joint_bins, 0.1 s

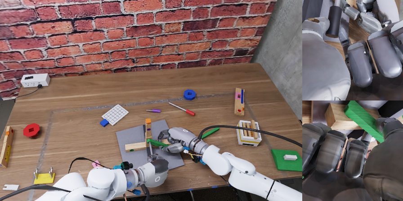R joints -54 -51 -39 -112 -14 -6 -3, 474 -38 50, 5 64 -77, -100 8 0, 9, tips -51 -157 226, -51 -172 227, -26 -147 132, -5 -150 127, 11 -158 120. L joints 39 67 52 -140 112 -29 1, 375 6 99, 85 -7 -52, -4 -100 7, 16, tips -69 156 214, -69 180 215, -34 149 119, -14 153 120, 4 157 115. Camera 41 66 873, 64 -10 -76, -15 -99 0

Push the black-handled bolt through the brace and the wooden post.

128 128 128 128 128 128 128 0 128 128 128 128 128 128 128 128 128 128 128 128 128 128 128 127 127 128 129 128 128 128 0 128 128 128 128 128 128 128 128 128 128 128 128 128 128 128
